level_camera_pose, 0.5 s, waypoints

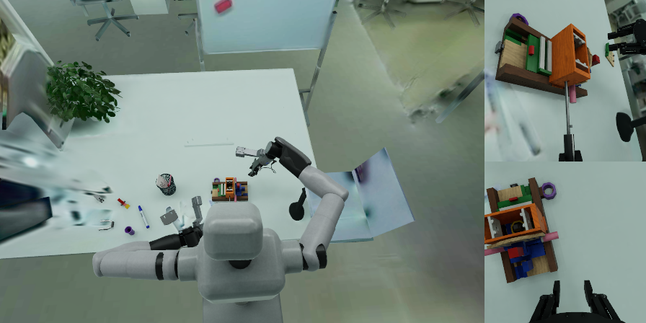R 46 1232 684, -37 92 9, 22 0 97, 33. L -67 1286 446, 61 61 51, 70 -71 2, 15. Camera 1345, 0 86 52, 100 0 0
R512808421463592509522500597033 L483821362561561551570429502015

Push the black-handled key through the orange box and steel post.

L483821364561560552570428501000
